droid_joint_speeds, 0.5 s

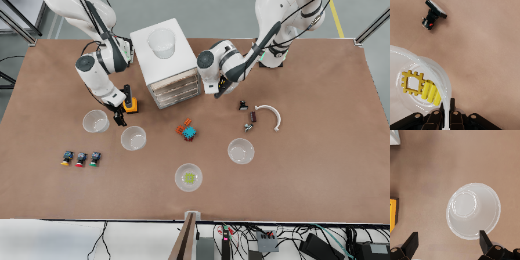R joints -4 -3 24 -143 0 156 -86, 499 -351 176, 23 6 -97, 93 27 24, 89. L joints -27 16 -27 -121 6 118 -103, 292 131 135, -21 20 -96, 69 -67 -29, 9. Camera 844 38 1050, -31 -2 -95, -1 100 -2

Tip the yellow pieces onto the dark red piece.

[0.00, 0.00, 0.00, 0.00, 0.00, 0.00, 0.00, 0.00, 0.12, -0.23, 0.00, 0.29, -0.18, -0.40, 0.31, 0.91]
